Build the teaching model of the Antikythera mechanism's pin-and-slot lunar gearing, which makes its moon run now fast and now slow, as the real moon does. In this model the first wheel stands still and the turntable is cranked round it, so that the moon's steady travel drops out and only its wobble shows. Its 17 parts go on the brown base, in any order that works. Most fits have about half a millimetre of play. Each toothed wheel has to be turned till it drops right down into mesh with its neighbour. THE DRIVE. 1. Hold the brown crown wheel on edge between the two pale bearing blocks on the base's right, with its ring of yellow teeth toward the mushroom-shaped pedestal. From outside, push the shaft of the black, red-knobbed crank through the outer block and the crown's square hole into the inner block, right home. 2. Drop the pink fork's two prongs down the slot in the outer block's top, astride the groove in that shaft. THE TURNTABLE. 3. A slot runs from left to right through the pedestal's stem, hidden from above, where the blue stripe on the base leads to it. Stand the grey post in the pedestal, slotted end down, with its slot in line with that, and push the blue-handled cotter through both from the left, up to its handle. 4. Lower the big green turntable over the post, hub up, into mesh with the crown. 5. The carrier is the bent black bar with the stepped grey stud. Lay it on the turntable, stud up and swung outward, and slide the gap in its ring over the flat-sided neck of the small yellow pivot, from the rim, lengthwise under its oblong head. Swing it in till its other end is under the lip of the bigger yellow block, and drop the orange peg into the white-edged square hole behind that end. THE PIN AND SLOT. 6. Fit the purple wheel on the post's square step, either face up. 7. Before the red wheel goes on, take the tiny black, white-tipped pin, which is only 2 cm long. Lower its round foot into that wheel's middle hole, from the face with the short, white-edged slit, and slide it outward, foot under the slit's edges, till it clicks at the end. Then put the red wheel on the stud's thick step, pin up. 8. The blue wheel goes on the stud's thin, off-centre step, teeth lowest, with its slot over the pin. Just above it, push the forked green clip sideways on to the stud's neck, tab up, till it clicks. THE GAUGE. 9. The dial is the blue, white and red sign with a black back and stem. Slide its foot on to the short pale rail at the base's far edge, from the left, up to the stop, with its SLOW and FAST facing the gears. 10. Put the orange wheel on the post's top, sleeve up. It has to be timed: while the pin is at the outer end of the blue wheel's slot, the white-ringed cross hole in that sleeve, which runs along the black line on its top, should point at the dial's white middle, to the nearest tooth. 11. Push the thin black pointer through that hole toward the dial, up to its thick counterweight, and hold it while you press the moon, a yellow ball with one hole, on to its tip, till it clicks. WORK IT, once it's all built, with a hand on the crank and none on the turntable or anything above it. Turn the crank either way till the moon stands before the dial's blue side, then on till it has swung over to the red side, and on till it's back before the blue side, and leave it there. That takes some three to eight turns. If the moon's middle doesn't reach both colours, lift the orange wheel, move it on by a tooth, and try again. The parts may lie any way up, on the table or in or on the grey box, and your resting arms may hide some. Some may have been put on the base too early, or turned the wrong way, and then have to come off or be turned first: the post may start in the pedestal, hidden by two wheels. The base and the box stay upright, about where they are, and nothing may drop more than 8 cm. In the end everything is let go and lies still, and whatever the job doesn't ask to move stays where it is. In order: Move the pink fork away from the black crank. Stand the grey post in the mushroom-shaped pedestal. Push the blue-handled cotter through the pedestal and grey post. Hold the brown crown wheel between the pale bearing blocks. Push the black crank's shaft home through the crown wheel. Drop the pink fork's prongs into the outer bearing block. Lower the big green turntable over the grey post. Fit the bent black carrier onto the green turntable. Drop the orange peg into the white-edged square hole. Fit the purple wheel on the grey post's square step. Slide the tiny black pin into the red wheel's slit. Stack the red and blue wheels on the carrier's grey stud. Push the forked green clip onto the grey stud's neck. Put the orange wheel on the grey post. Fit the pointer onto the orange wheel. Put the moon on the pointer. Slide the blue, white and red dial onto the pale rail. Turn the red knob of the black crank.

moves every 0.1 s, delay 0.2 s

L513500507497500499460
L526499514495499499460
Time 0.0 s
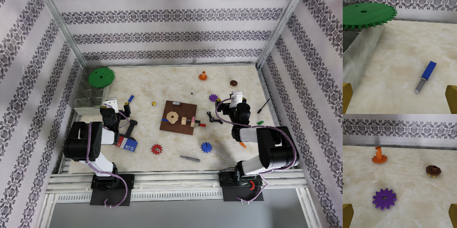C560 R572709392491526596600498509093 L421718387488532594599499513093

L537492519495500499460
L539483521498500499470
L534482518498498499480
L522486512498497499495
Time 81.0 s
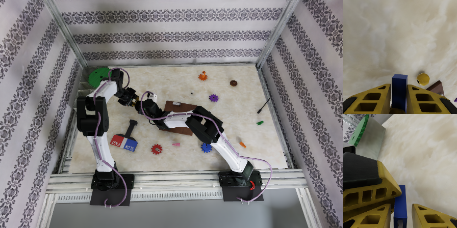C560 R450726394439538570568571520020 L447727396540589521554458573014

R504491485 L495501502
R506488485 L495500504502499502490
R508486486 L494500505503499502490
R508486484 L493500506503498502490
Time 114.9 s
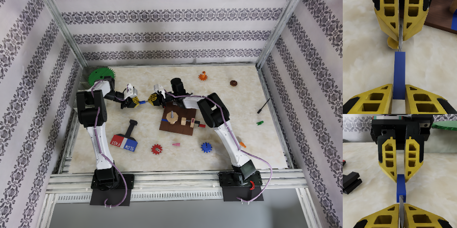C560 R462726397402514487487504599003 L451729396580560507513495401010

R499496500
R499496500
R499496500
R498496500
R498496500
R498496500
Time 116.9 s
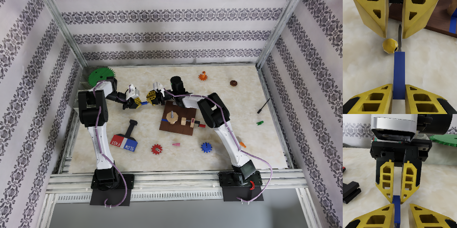C560 R461720397402511486486499599013 L453730395580560505512493401010

R517515503497500498500 L494497502
R521513502498500498500 L495497502
R521511498498498498500 L497497502
R520510494498497498500 L499496501
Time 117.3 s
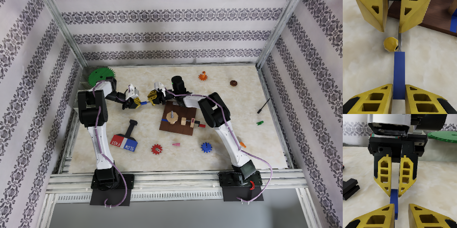C560 R463721399401512488488500599013 L452730395580560506513493401010

R518506493498497499500 L500496502
R517503493498497499500 L500496502
R517504493497497499500 L500496502
R516505494497497499500 L500497502
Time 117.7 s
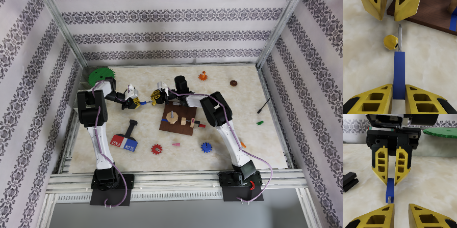C560 R468722400401513490490500599013 L452729395580560506513493401010

R517506494497497499500 L500498501
R514507493497497499500 L500498501
R512508492497497499500
R509507491497496499500
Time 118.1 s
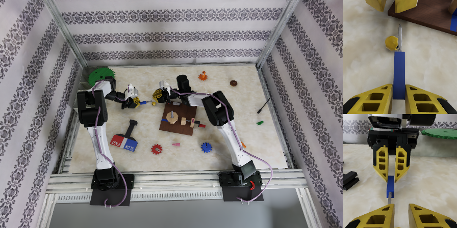C560 R470721401401513490490500600013 L452729395580560506513494401010

R508507491497496499500
R508506491497496499500
R507507491497497499500
R507506493497497499500
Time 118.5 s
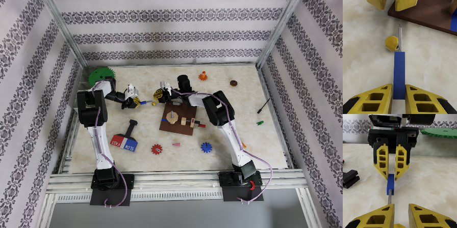C560 R471722400401513489489501599013 L452729395580560506513494401010

R504504496
R502502498
hold
hold
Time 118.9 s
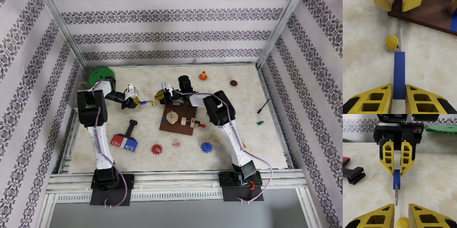C560 R472723399402513487487503599013 L452729395580560506513494401010

hold
hold
R514495501501505496534 L501499488502503502490
R528491502502509493534 L502499475504506504490
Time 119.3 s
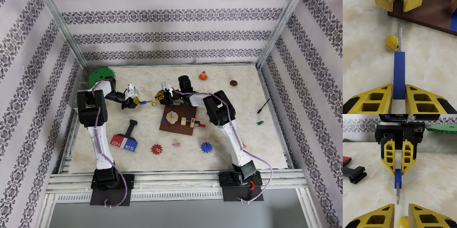C560 R472723399402513486487503599013 L452729395580560506513494401010

R539485501502511490518 L504501462503508505490
R542482504504513490500 L506505457502509505490
R542487501503513489500 L507509457501509505490
R527499499501509490500 L506511469500507504490
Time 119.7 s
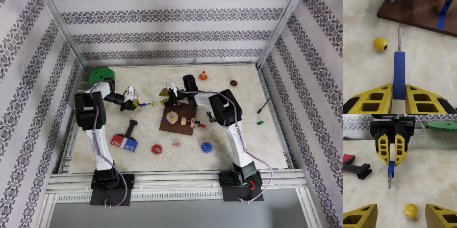C560 R483717397402519493493502600046 L452726387578563505508498400010

R526507495500508490500 L511513471500508504490
R530510490499508489500 L517513471500510505490
R539508485498510487500 L521515464500511506490
R530503493500508490500 L516512475501509505490
